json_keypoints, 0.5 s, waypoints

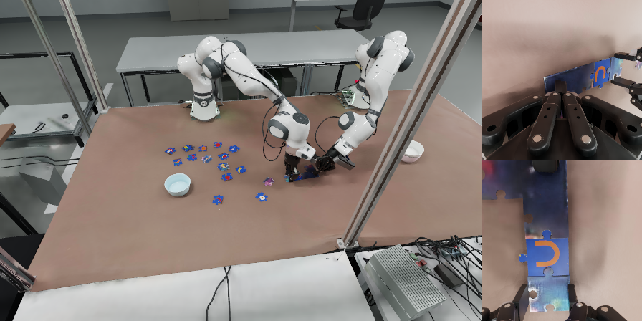R 599 -130 11, 0 0 -100, 100 9 0, 44. L 588 8 16, 1 -56 -83, 1 -82 57, 0. Camera 1492 -486 987, -73 9 -68, 12 99 0
{"right": {"points": [598.7, -129.4, 130.8, 566.8, -132.7, 10.7, 631.0, -126.8, 10.8]}, "left": {"points": [586.8, 75.8, 114.6, 588.4, -0.3, 21.3, 588.1, 16.2, 9.9]}}

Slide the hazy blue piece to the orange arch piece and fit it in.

{"right": {"points": [598.9, -127.3, 136.7, 586.9, -130.8, 16.8, 610.8, -128.7, 16.7]}, "left": {"points": [587.2, 74.2, 109.4, 588.3, -2.1, 16.2, 588.1, 14.4, 4.9]}}
